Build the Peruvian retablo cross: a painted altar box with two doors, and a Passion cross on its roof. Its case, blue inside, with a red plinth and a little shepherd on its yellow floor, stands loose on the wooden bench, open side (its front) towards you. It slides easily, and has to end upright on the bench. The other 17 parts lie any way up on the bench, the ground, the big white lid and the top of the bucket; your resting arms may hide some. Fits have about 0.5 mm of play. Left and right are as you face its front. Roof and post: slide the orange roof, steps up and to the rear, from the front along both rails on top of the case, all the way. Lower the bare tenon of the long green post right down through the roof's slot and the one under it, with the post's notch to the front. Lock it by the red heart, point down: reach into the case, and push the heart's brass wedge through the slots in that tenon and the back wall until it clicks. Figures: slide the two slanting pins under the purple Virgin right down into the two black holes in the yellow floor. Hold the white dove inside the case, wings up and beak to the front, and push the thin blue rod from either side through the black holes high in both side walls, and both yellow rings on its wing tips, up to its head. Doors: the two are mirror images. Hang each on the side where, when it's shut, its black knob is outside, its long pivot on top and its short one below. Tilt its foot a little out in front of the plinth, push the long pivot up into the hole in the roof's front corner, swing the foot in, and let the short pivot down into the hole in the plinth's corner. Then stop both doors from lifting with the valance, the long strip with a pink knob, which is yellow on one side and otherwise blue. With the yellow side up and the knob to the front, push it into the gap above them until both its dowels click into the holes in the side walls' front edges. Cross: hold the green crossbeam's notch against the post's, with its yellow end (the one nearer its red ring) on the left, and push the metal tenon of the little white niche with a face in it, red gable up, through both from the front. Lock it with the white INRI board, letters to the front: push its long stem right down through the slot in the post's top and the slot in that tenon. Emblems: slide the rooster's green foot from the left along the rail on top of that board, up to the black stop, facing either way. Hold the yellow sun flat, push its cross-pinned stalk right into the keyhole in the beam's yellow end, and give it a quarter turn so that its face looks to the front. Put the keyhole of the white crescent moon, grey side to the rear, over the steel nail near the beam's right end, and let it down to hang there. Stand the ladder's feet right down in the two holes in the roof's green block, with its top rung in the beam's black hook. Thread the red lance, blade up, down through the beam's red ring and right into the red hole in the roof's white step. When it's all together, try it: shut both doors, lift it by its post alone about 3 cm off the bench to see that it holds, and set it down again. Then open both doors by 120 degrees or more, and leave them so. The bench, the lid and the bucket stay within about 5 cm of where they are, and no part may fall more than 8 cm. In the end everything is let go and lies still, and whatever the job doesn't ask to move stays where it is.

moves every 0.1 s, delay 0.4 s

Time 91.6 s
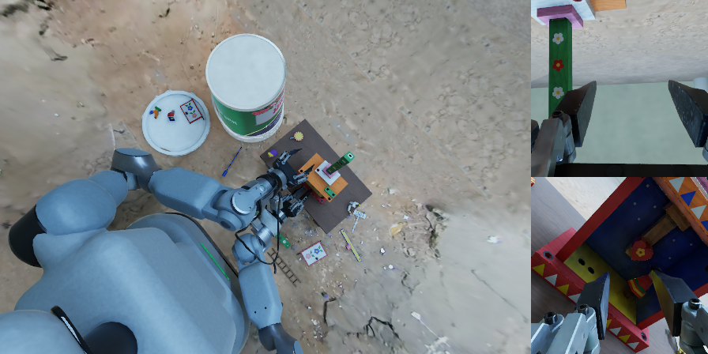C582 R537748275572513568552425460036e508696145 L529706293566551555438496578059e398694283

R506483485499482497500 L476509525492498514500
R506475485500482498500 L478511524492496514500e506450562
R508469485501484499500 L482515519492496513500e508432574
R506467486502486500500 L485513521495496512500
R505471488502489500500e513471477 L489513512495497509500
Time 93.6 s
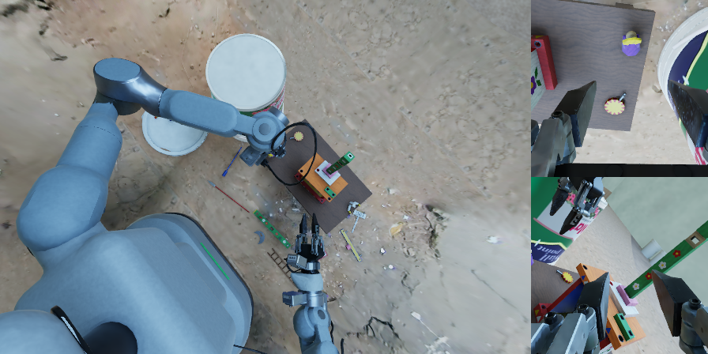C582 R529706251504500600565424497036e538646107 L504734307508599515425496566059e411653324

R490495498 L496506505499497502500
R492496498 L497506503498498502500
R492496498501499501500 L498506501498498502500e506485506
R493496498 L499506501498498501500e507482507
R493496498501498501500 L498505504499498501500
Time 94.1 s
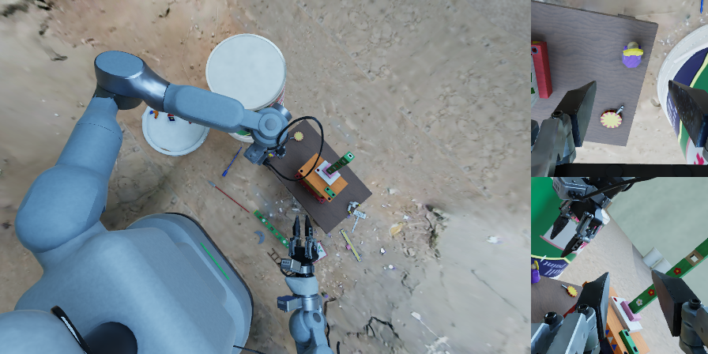C582 R524702250501497600566425497036e537645106 L504737306504599510422497563059e413649326

R494497498 L497504503
R497499499 L498503503
R498499500 L498502502e502493502
R498499500 L498502502e502493502
R498499500 L498501503
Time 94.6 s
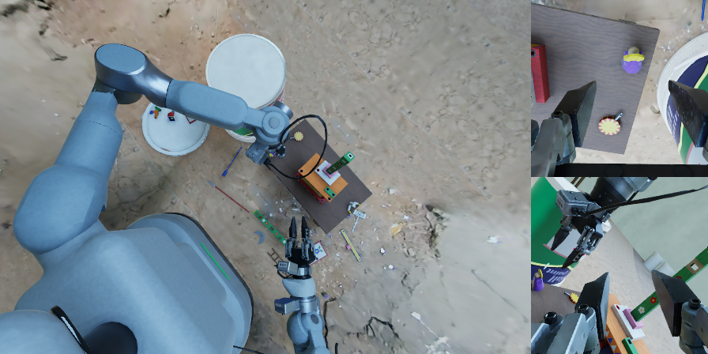C582 R521700249499496600567426498036e537644105 L504739305502600507421497562059e415645327

L498501503
L498501502
L498501502
L498501502
L497513501500499501477
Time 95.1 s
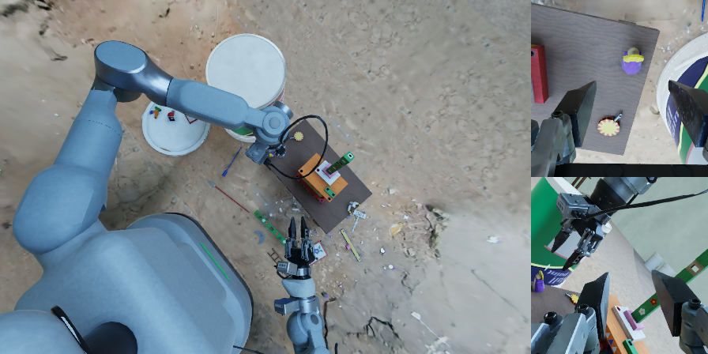C582 R521700249499496600567426498036e537644105 L504740305502600507421497561059e416645328

L496522500500499501477
L494525497500500501484
L496515498500500501495
L498512499e505496501
L500512500e506496501
L498512501
L499510501
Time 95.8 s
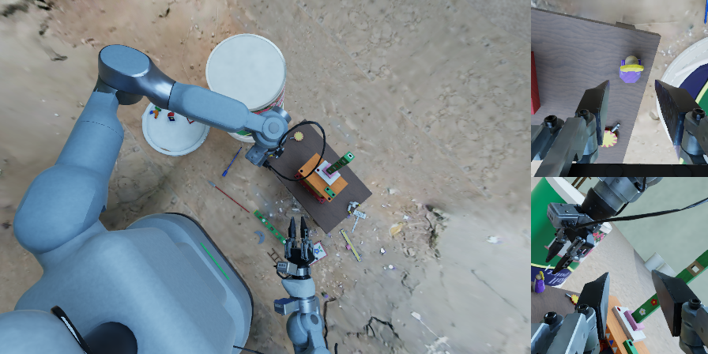C582 R521700249499496600567426498036e537644105 L502747305502600508421496561037e416646327

L499509500
L499508500
L500508500
L500509500
L499509501e504498501
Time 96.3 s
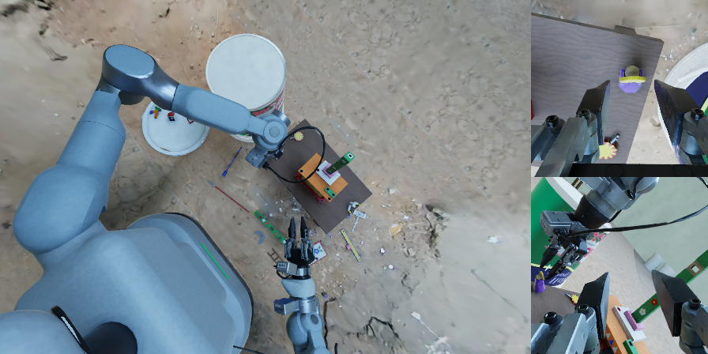C582 R521700249499496600567426498036e537644105 L502751305502600508421496561036e418646327

L499506501e503496501
L500502502
hold
hold
hold
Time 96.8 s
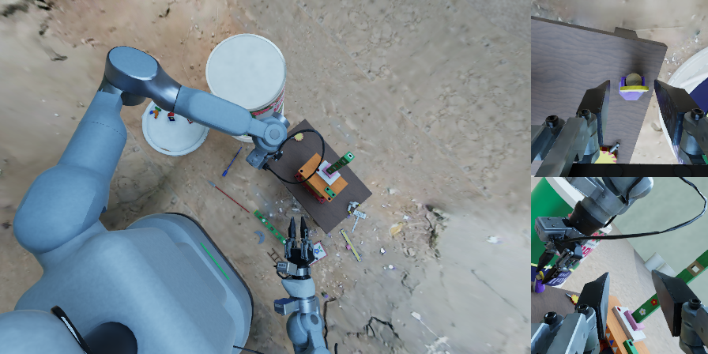C582 R521700249499496600567426498036e537644105 L502755305501600508421496561036e418647327

hold
L500500500500500500464
L500500500500500500464
L500500500500500500476
L500500500500500500480
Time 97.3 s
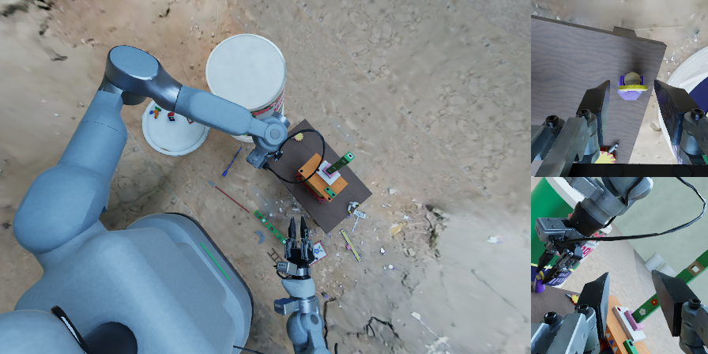C582 R521700249499496600567426498036e537644105 L502755305501600508421496561036e419646327

L500500500500500500480
L500500500500500500480
R504508494500500500515 L500490499
R509516489500500500515 L500480498
R512523486499501499510 L505474493497499497490
R512522486 L509472487495497495490
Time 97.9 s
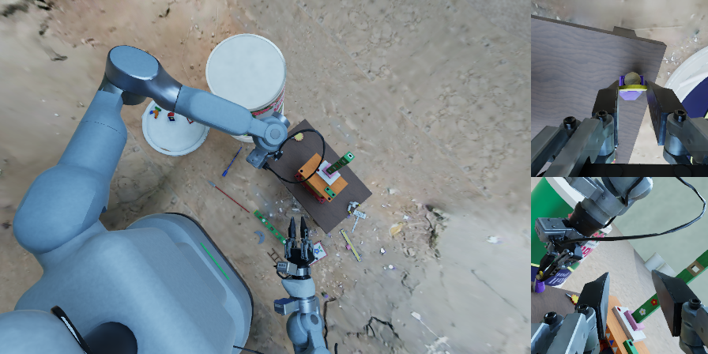C582 R521700249499496600567426498036e537644105 L502755305501600508421496561021e419646327

R511520487 L512477478493496493490
R511519489 L514482471491496492490
R508515492 L509489476492496494490
R507514492 L510491477492496493490
R508515491 L513490471490495492490
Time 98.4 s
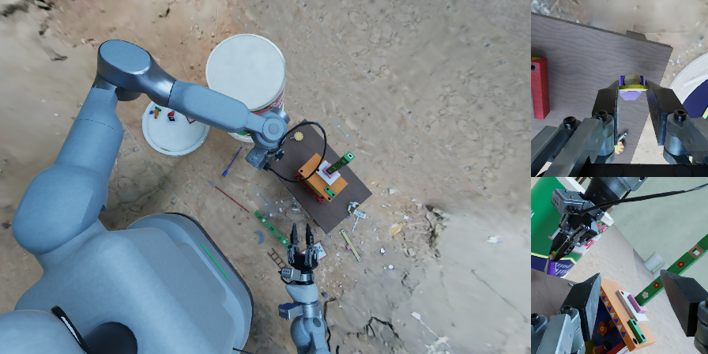C582 R524707244499495600567426497050e536645105 L504745300505600502419503559021e416643328

R508515491 L510491473491496493490
R508514492 L511490473491496493490
R508514492 L512490470490495492490
R507513493 L511491473492495492490
R506512494 L510491473491495493490
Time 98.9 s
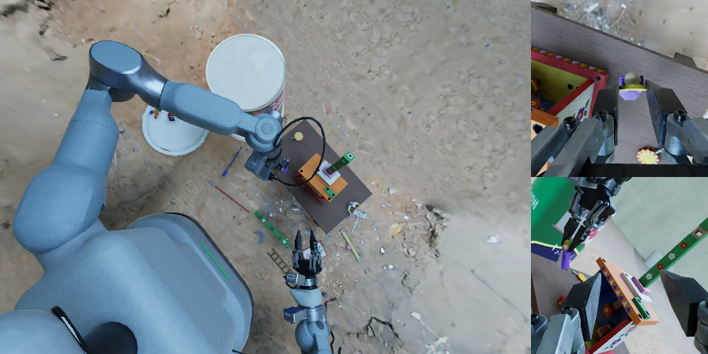C582 R529715238499496600567426497050e536647106 L511739285520597485417525549021e411645328

R506512496 L512489469490495492490
R506511497 L511491473491496493490e490515494
R506511496 L510491472491496493490e490517492
R507511496 L513489470490495492490
R506511496 L511490471491496493490
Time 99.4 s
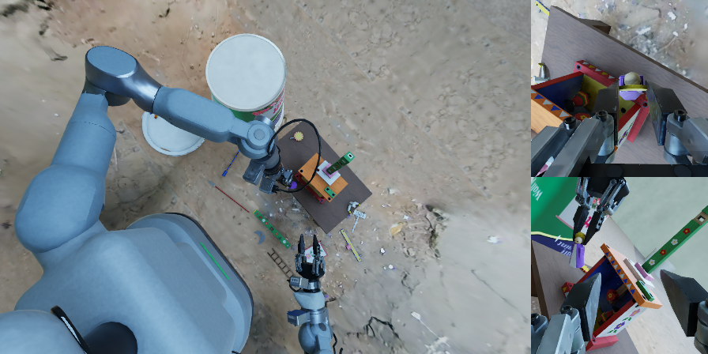C582 R531720235499496600567426497050e535649107 L518734272534590473417542537021e408648327

R504507502 L511491471491496493490
R502504507 L512490470490495492490
R501502509 L510491471491496493490
R503501506 L505495482495498496490
R503500503 L505495486496499497490
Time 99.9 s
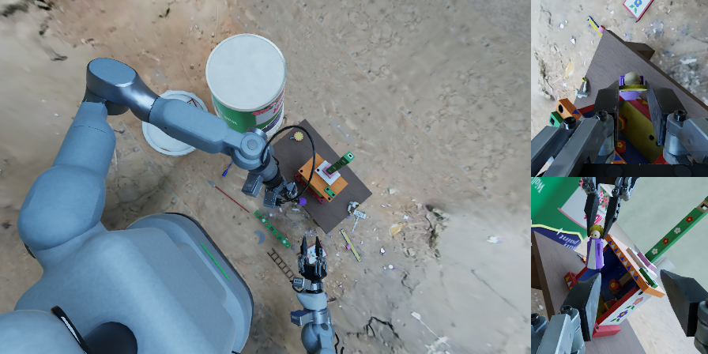C582 R534725234499496600567426498050e535651108 L525729257549578462422559520021e404655323

R503500501 L506494487495498496490
R502501501 L506494486495498496490
R502501501 L504496489497498498490
R502501501e505498504 L504495490497499498490e498509494
R502501501e506498505 L503495492497499497490e497509494
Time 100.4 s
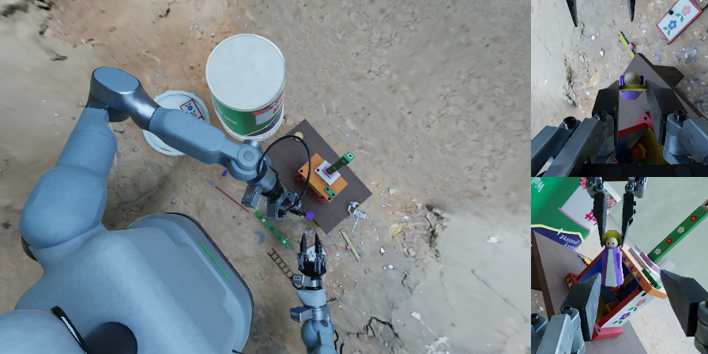C582 R534725236499496600567426498050e535653109 L529726247558569456427568509021e403659321

R502500501 L503497493498499498490
R503501500 L503497493498499499490
R503500500 L504496493498499498490
R503500501 L502497495
R503500501 L501498496
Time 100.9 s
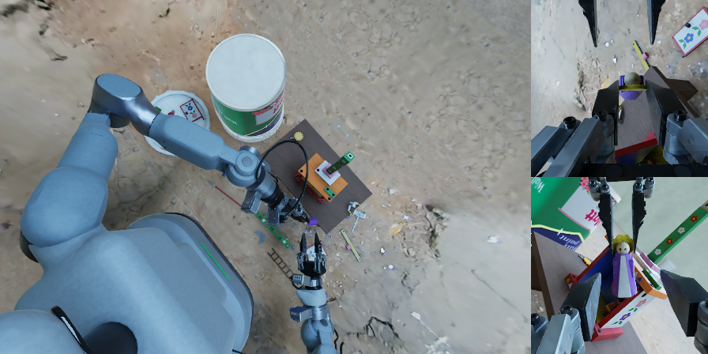C582 R533725236499496600567426498050e536652110 L530724243561565454429570504021e402663319

R502500501 L501497498
R502501501 L500498499
R502501500
R502501500
R502501501
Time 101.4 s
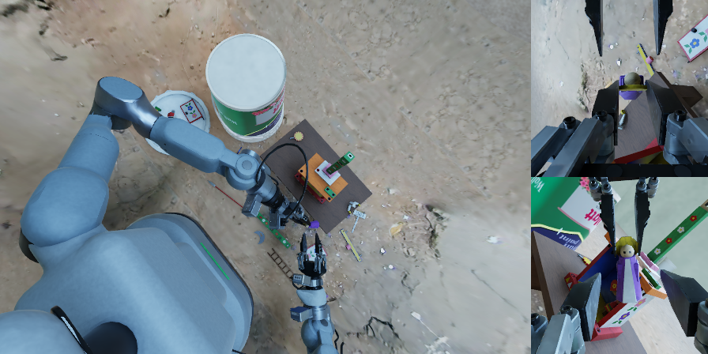C582 R534725236499496600567426498050e537652110 L531724241563563454430571502021e402664318

R502500501
hold
hold
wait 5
R500500505500500500481
R499500508500500500481
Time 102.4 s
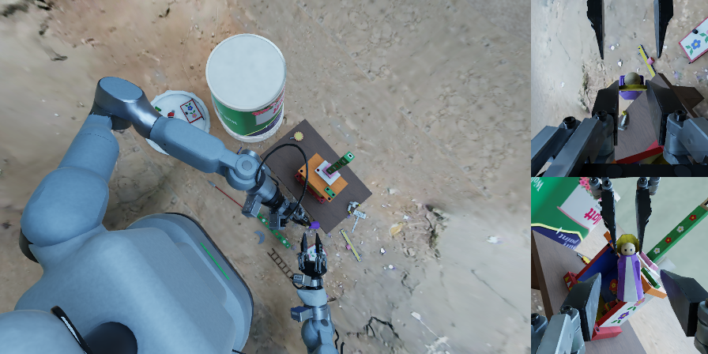C582 R534725236499496600567426497050e537652110 L531723240563562454430572502021e402664318

R499499509500500500487
R499499507
R499499507
R499499507
R500499508
R500499507
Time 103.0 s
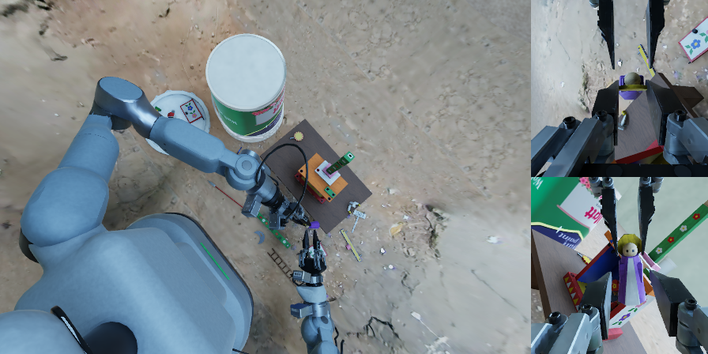C582 R534725239499497600567426498033e537653111 L531723241563562454430572502021e402664318

R500499504
hold
hold
hold
R500500501500500500467
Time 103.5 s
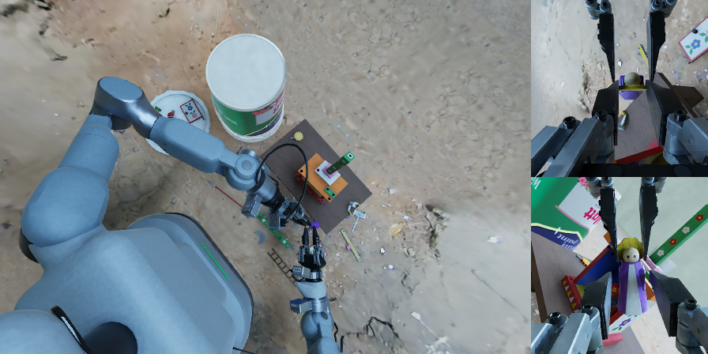C582 R534725242499497600567426498033e537654112 L531723241563562454430572502021e402664318

R500500500500500500467
R500500500500500500479
R500500500500500500480
R500500500500500500480
R500500500500500500480
hold
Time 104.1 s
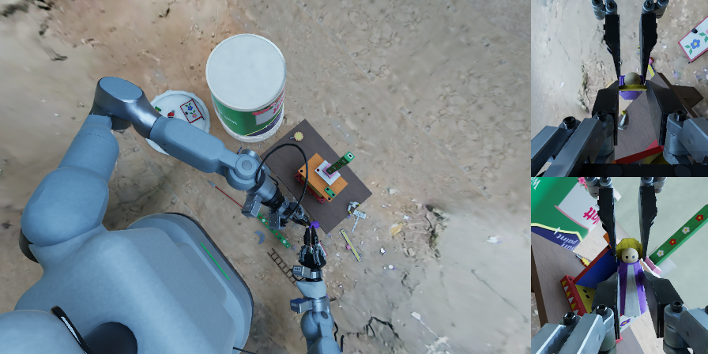C582 R534725242499497600567426498020e537654112 L531723241563563454430571502021e402664318

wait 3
L500500500500500500514
L500500500500500500511
L494495503499500500509
L489490507
L485485503497499500500
L482481496494498501500
R511508503503506501490 L480478486490497502500
R522516506507512503490 L482477480487496503500
R515517503504509502490 L488485484491498502500
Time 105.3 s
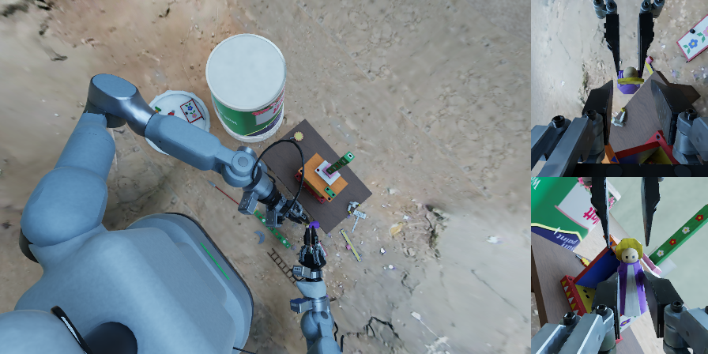C582 R534725242499497600567426498020e537655113 L528721242563562453430571500031e399662319

R509519504504508504490 L489485485491497502500
R510520509507511508490 L486480481486495503500
R503518508505508507490 L489484483490497502500
R501517509504508508490 L490484485490496503500e487504493
R503518515507510511490e486529525 L488478482485494504500e483504492
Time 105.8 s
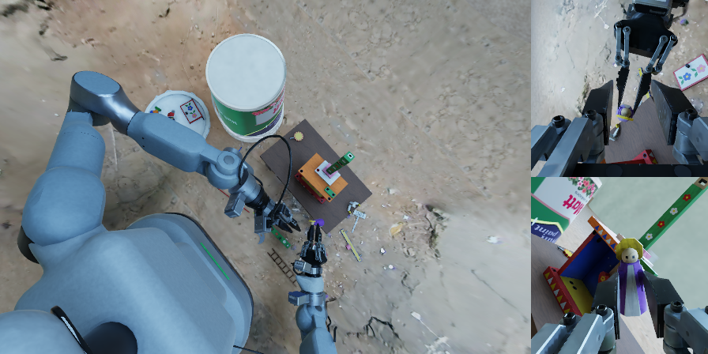C582 R541730245514488598568429482020e534665118 L520710236564555446428567482031e390659318

R495517522508510513490e482532529 L487476482483493504500
R495516522507510514490 L489477485484493504500
R496511523507510515490 L491479489484492504500
R495509525506510515490 L492481491484492504500
R495505527506510515490 L494484495485492504500
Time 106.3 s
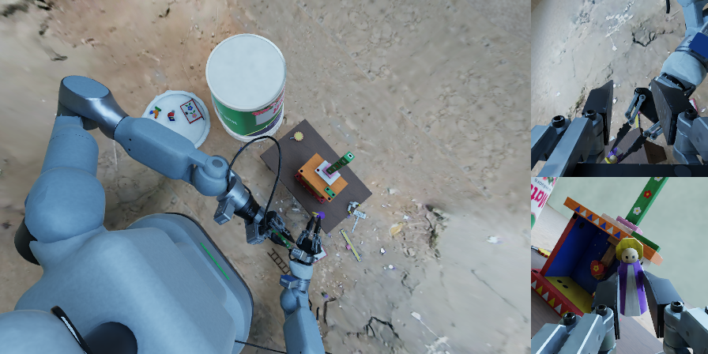C582 R542739253534481592575446461020e526680129 L514700227566544440427554459031e383659316

R494503528506510515490 L496485497485491504500
R493502528504509516490 L498487501485491505500
R494501528503509516490 L498489503485491505500
R493498530504509515490 L501493508486490504500
R493498530504508515490e476514520 L502496509486490505500
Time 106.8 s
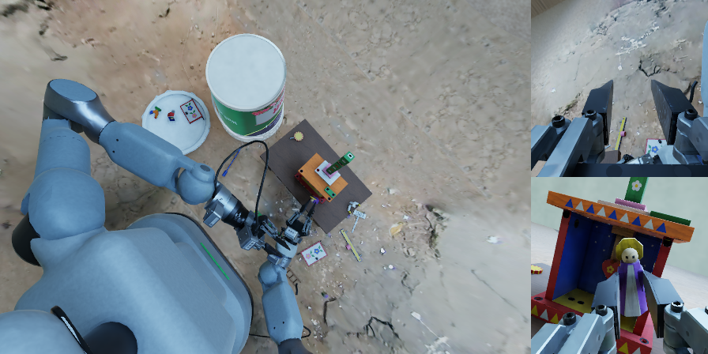C582 R541742265554483583577471444020e517691140 L511691224572533440431536437031e376658314

R496502524503506512490e478511516 L504500513486490506500
R500506517502506509490 L505501515486490505500e490504491
R503512511500503505490 L506507519487489505500e490505490
R504515507 L507510522487488506500
R505510501 L508514523487489507500
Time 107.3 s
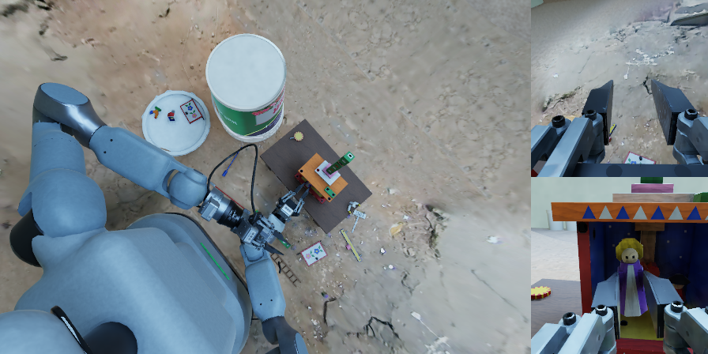C582 R538743281570496571571498430020e508698152 L511687228581524446444507418031e370658311

R502503500 L509516525487489506500
L509520528487488506500
L509523528488488507500
L506515517493493504500
L505514517494494504500
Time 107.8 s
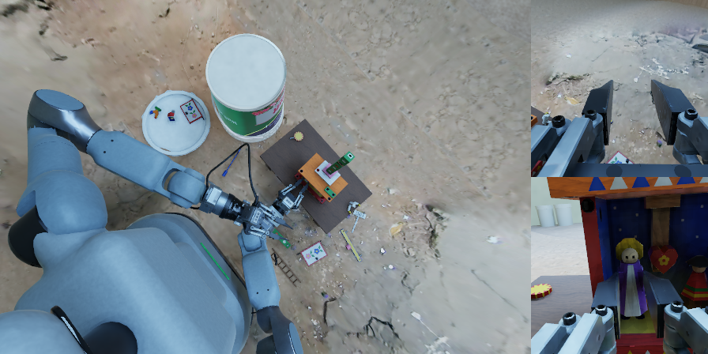C582 R539748284572499569569501428020e504699157 L515692240588521458462480410031e367660307

L507521523491491506500
L506519520493492504500e498510491
Re495502499 L505520519493493504500e498510490
Re494502499 L506524523491492505500
R500502499 L505522522493492505500
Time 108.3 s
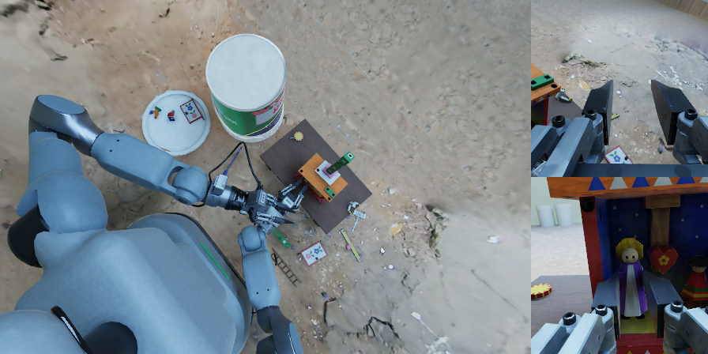C582 R539748284572499569569501428020e504700157 L518700250592524468478464409031e366662305

R499502499 L504523521493492505500
R499502499 L505526522492492506500
R499502499 L505527522493492506500
R499502499 L504527522493492505500
R499502499 L503529522492492506500
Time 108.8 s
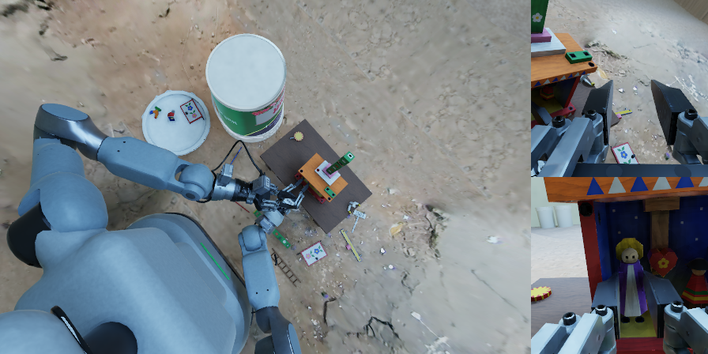C582 R539748284572499569569501428020e503700157 L520711260593528478494450414031e366666302

L502530523493492506500
L502529522493492506500e502513488
L501531521493492506500e503514487
L501529520493492505500
L500520513496495504500
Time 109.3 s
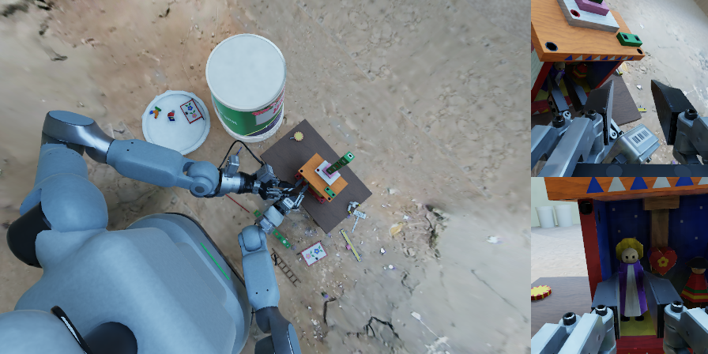C582 R539748284572499569569501428020e503700156 L522726272592536487514438423031e368671298

L500516510497496503500
L501515510496496503500
L500516510496496503500
L501512509497497502500
L500510506498498502500
